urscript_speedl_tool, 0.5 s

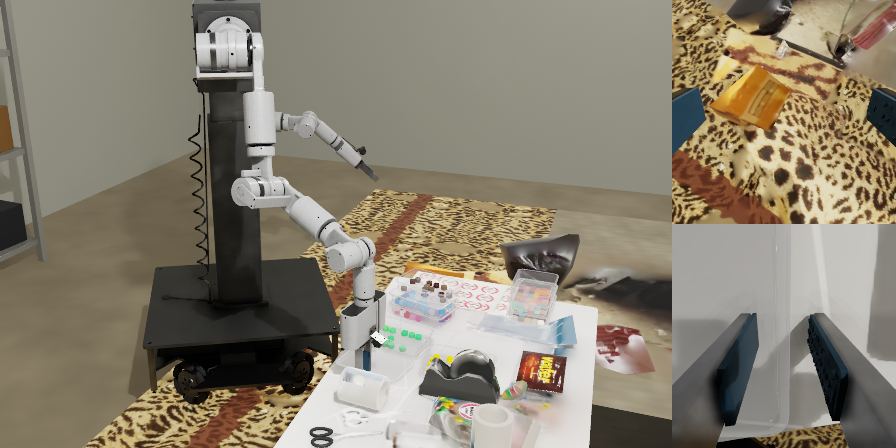R 66 952 1574, 0 100 0, -54 0 -84, 28. L 133 765 2630, 73 68 10, 16 -3 -99, 94. Base. Camera 968, 0 34 94, 100 0 0

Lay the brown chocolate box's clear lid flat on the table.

speedl(in_tool([0.005, -0.024, -0.080, 0.00, 0.01, -0.01]), a=5) # right
rq_move(178) # right
speedl(in_tool([0.000, 0.000, 0.000, 0.00, 0.00, 0.00]), a=5) # left
rq_move(0) # left
set_base([0.000, 0.000, 0.000])
